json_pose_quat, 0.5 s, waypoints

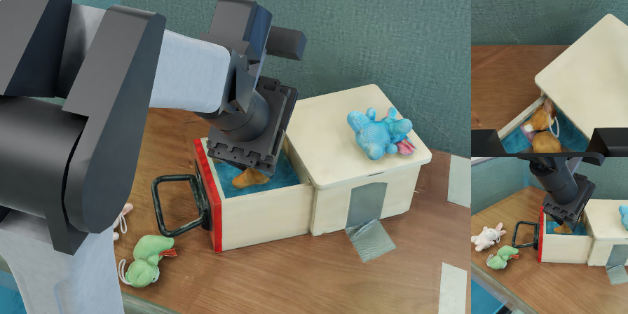R 374 -2 70, 62 -8 -78, -5 -100 7, 31. Camera -181 -201 652, 67 27 -69, 38 -93 0
{"arm": {"position": [0.374, -0.002, 0.070], "rotation": [0.041, 0.943, -0.010, 0.329], "gripper": 0.031}}

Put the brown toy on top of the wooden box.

{"arm": {"position": [0.375, -0.005, 0.071], "rotation": [0.047, 0.943, -0.014, 0.330], "gripper": 0.017}}
